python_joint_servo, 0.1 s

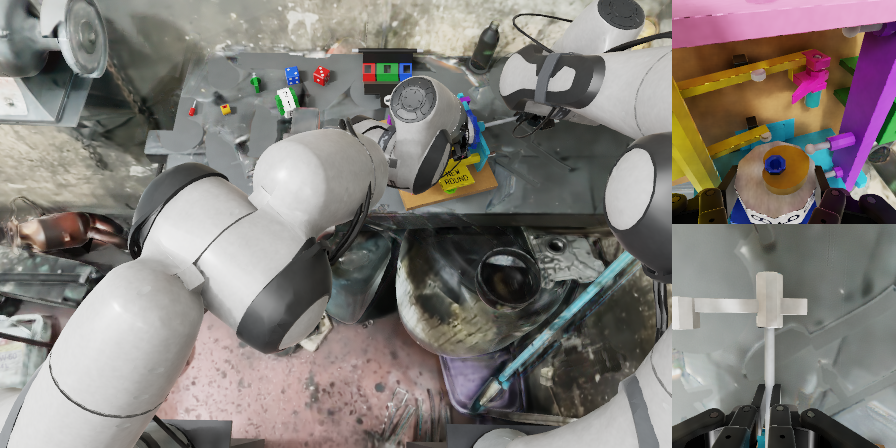R joints -9 33 1 -106 4 150 61, 689 -396 84, 19 1 -98, -94 -28 -19, 8. L joints -41 55 -1 -81 -18 172 -126, 650 -263 78, 40 -43 -81, 91 27 31, 63. Camera 72 -2 922, 39 0 -92, 2 -100 1
right.servo_j([-0.156, 0.581, 0.019, -1.851, 0.069, 2.623, 1.071])
right.gripper.move(0.008)
left.servo_j([-0.717, 0.954, -0.019, -1.418, -0.319, 2.994, -2.202])
left.gripper.move(0.063)

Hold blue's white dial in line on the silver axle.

right.servo_j([-0.159, 0.556, 0.039, -1.885, 0.088, 2.634, 1.066])
right.gripper.move(0.000)
left.servo_j([-0.672, 0.960, -0.065, -1.383, -0.333, 2.921, -2.189])
left.gripper.move(0.022)
